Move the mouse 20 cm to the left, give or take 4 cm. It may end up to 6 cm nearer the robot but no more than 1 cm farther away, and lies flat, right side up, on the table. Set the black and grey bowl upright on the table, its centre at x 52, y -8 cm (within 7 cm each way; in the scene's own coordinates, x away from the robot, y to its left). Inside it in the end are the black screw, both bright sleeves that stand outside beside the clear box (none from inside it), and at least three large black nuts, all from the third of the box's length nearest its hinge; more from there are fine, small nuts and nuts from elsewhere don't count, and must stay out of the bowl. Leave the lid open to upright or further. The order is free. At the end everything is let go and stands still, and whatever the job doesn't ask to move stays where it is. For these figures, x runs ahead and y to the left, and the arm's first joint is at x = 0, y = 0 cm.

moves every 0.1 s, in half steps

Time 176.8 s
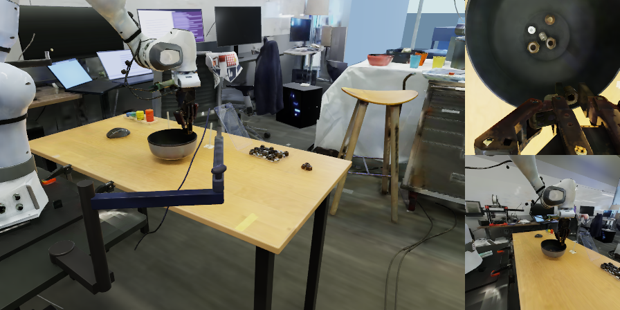C523 R457599543500600500538500592019e379467483

R420478497501488498490
R419488499501488498490
R419500496501488498490
R421508495501490498490
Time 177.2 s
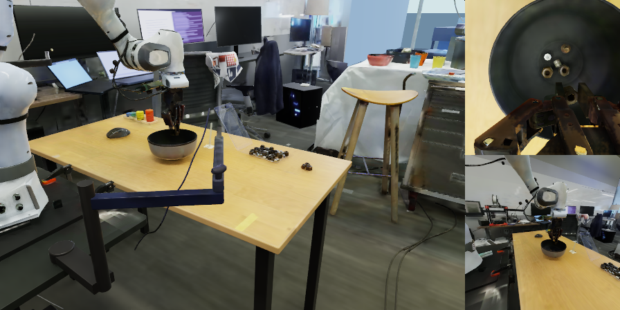C523 R446601542499600498530502595019e376465480

R438530498504494498490
R461542500
R478542501
R491544504
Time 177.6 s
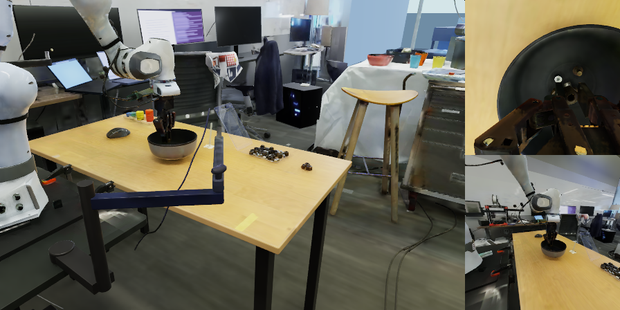C523 R439608541500600497527503596019e375465481

R497540510505504499490
R501536514504504500490
R503532515
R504518516
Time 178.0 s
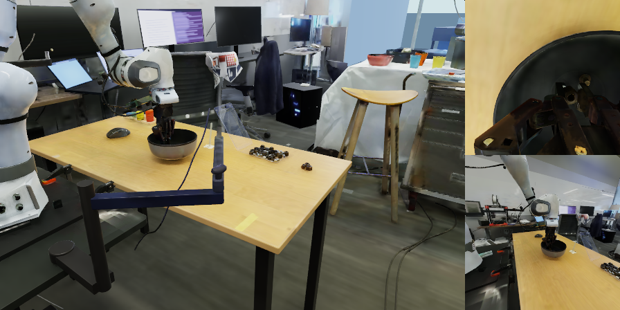C523 R438614540500600497528503596018e376467484

R506512517507502500490
R508510518507502500490
R509510517507502500490
R507512516506502501490
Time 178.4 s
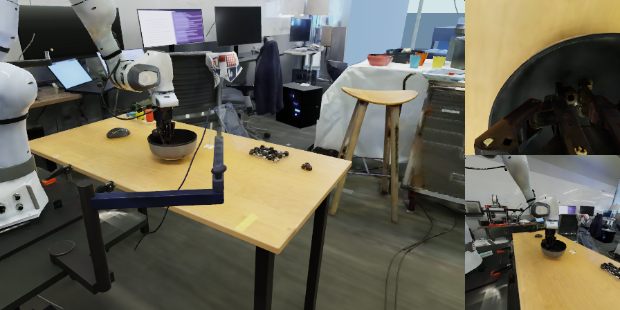C523 R438616540500600497528503596018e377468486

R507514516
R507510516
R509504517507500500514
R509500517505500499514
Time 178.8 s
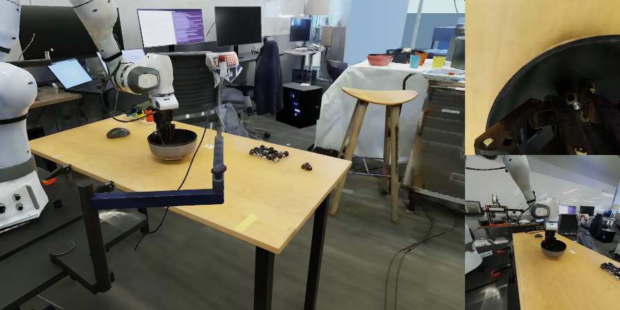C523 R438618540500600497528503596022e378469487

R509500517504502500514
R507498516504502500507
R509498517
R509496517
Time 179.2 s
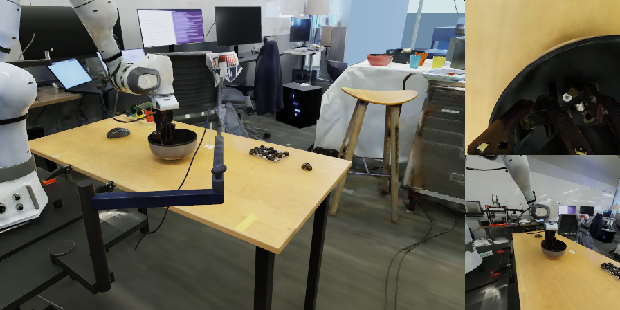C523 R438619540500600497528503596032e378469488

R509496517
R509496517
R509496517506502501500
R509496517506502501500
R509496517
R507496516
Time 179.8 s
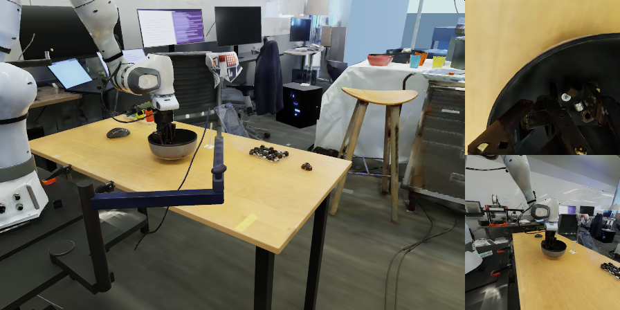C523 R438619540500600498529502596032e378469488

R507496516
R506496513
R506496513
R506496513
R506496513
R506496513
R506496510
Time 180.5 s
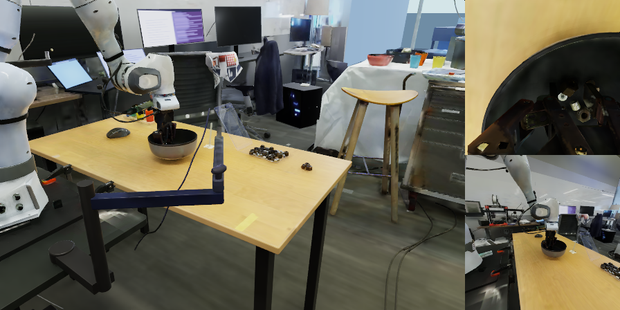C523 R439618541500600499529501596032e379470488

R505498508
R502500504
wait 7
R500474500
R500448500
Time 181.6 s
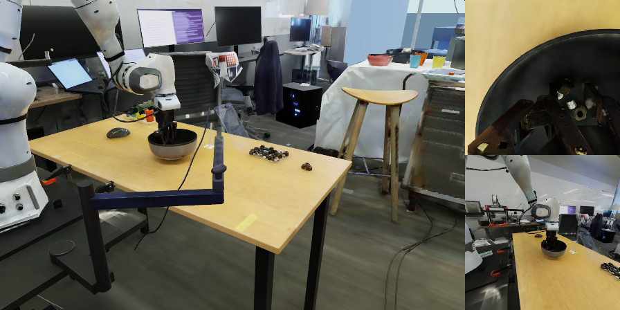C523 R440618543500600500529500596032e379469487

R498408499
R495374492
R491358488497500501527
R486356485496502500527
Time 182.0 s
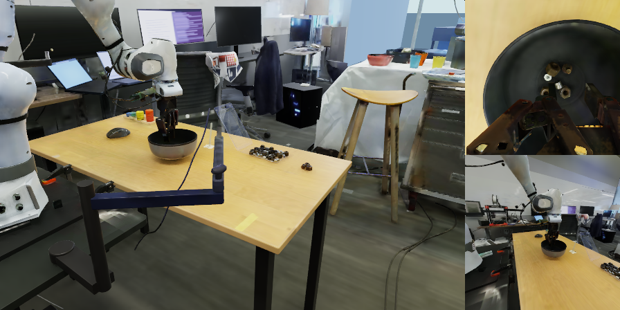C523 R441604544500600501527499596039e376465480

R482366483496504500540
R481376482496504500540
R483414481494504499532
R486448480494504499524
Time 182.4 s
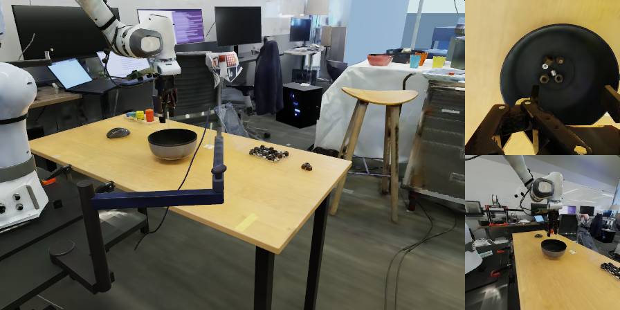C523 R441588545500600503527498596072e371460470

R486476480494504499516
R489492479492504498508
R489498479491504499500
R489498479491504499500
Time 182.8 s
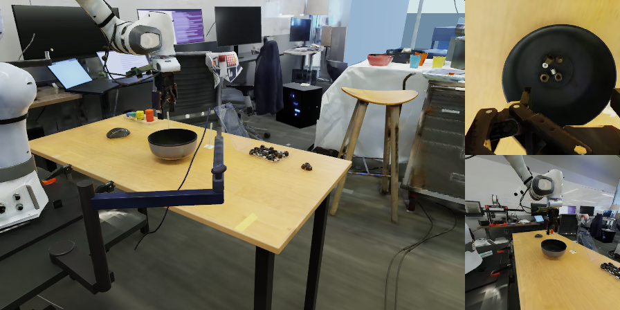C523 R440586545500600503527498596083e370460468

R490498482491504499500
R490496482492504498500
R491496483494504499500
R491496483494504499500
R491496483494504499500
R491496483494504499500
R491496483494504499500
R491496483494504499500
R491496483494504499500
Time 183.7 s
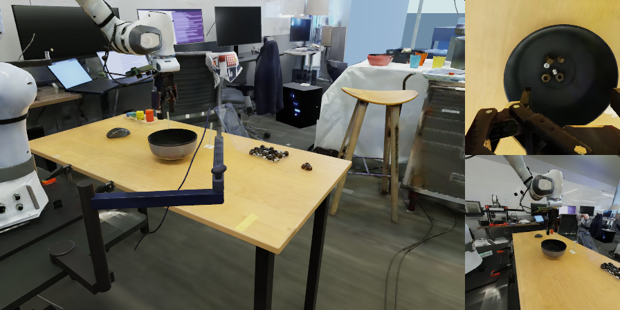C523 R440587544500600501528499596083e370460468

R490496485494502499500
R491496488
R492496490
R493496491
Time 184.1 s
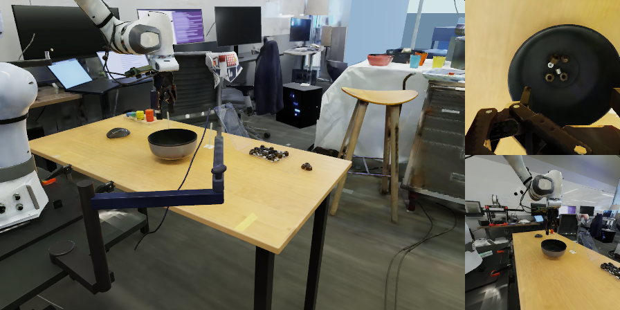C523 R440587543500600499528501596083e370460468

R495496492
R494496494
R494496494
R494496494
R494496494
R494496494
R494496494
R496496495
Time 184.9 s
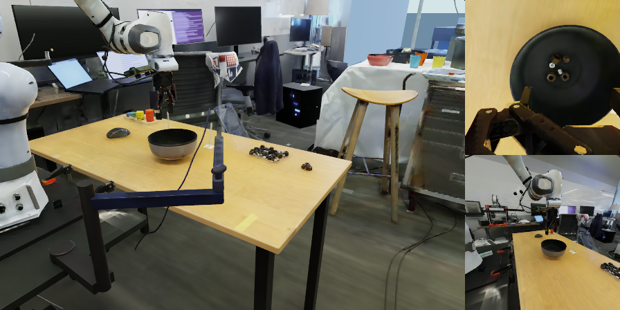C523 R439586542500600499529501596083e370460468

R497496498
hold
hold
hold
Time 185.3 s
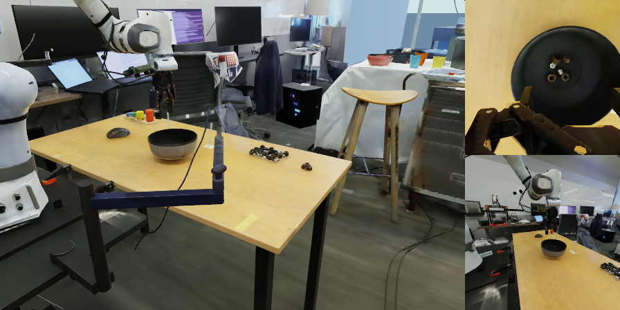C523 R439586542500600499529501596083e370459467

hold
hold
hold
hold
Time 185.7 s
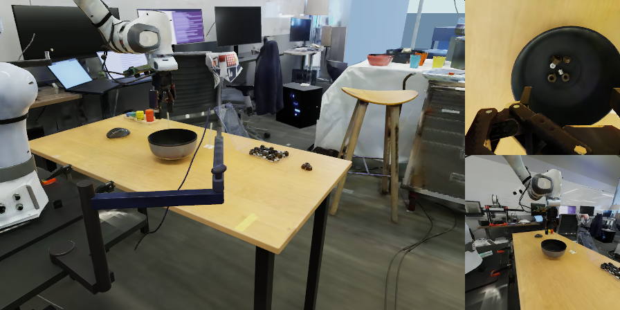C523 R439586542500600499529501596083e370459467

hold
hold
hold
hold
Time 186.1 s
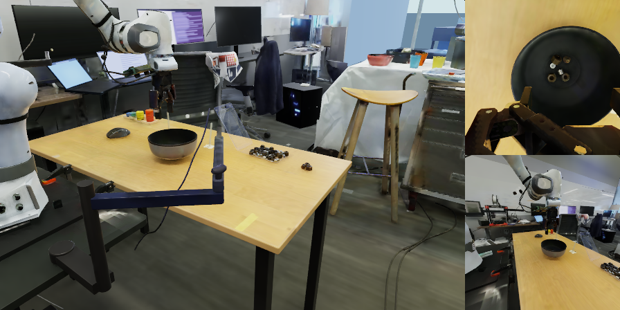C523 R439586542500600499529501596083e370459467

hold
hold
hold
hold
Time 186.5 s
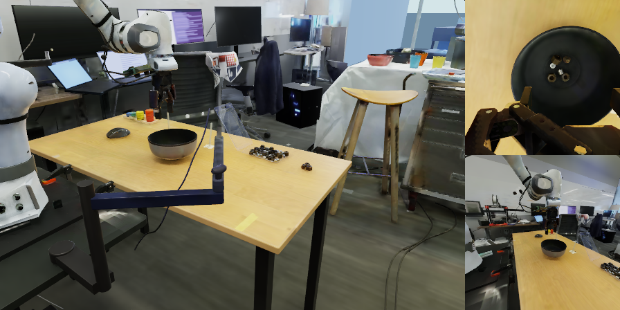C523 R439586542500600499529501596083e370459467

done
